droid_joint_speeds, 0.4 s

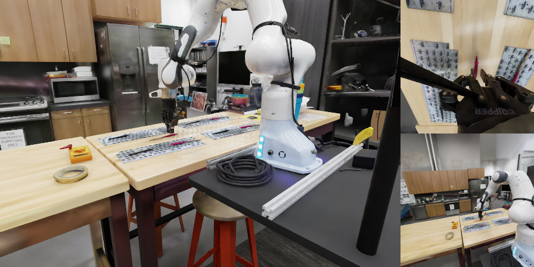R joints -12 28 18 -128 -18 154 -67, 530 72 31, -1 -1 -100, -100 4 1, 26. Camera -413 720 358, 71 -64 -29, -67 -74 -1

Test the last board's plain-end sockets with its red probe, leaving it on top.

[0.01, 0.03, -0.02, 0.01, -0.01, 0.02, 0.01, 0.70]
